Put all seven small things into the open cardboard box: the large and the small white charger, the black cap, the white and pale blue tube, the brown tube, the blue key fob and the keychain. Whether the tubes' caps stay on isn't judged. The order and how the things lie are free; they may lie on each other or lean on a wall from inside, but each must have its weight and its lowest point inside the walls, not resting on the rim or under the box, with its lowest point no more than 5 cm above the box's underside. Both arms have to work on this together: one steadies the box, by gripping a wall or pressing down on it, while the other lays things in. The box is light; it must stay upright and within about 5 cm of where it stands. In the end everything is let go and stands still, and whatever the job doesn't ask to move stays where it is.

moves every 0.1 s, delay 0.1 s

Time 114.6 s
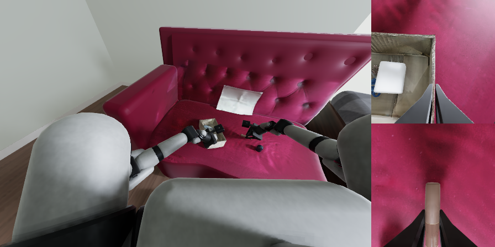C546 R604655365472593524542490590016e608566275 L546646346569571515521500402003e449591282

R508484502
R504499498
R500505494
R500503495
R501502496
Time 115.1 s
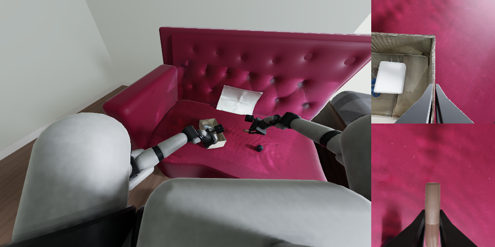C546 R606646367473593526542487590016e611560274 L546646346569571515521500402003e449591282

R500501497
R500500499
hold
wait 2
R489492501499498500490
R477485502499496500490
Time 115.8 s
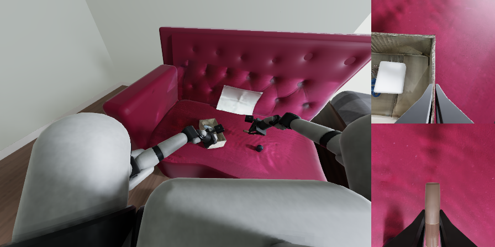C546 R605647366473593524542489590016e611560274 L546646346569571515521500402003e449591282

R465482505499493501490
R464479510500492500490
R465483509500492500490
R473489506501493500490
R473495505500493500490
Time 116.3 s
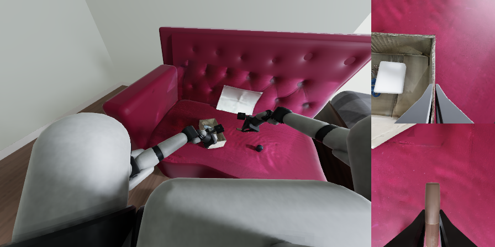C546 R590641367470594518532492594016e610558276 L546646346569571515521500402003e449591282

R469497504499493500490
R460495507499491501490
R471495506500493501490
R473495506500494500490
R469497505500493500490
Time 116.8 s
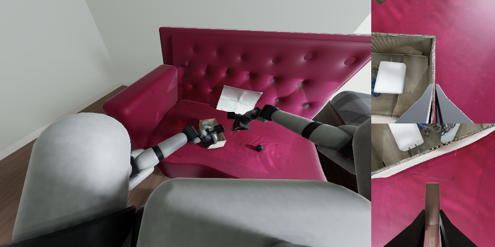C546 R577641368467594512521495598016e606560280 L546646346569571515521500402003e449591282

R460496507499491501490
R471496505500494501490
R474495507500494500490
R470497506500493499490
R459496507500491500490
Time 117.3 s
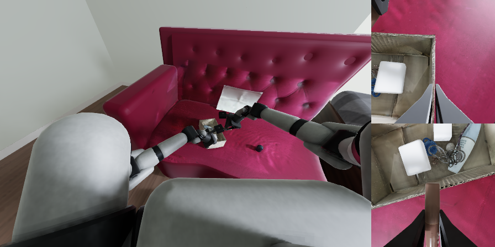C546 R564641370467594506511497599016e601561285 L546646346569571515521500402003e449591282

R469496505500493501490
R474498506500494501490
R475502505499493500490
R467502504499492501490
R473498504501494501490
